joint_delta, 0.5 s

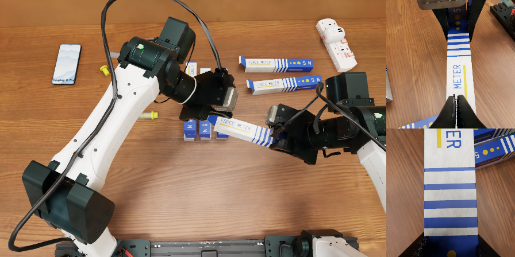R joints 1 75 65 -68 -29 -67, 248 -167 191, 17 49 -86, 94 -34 0, 32. L joints -26 109 104 -72 52 79, 295 -44 253, -23 -77 -60, -94 34 -7, 3. Camera 68 26 801, 34 0 -94, -3 -100 -1

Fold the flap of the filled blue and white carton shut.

R500500500500500500498 L501494499501486499499
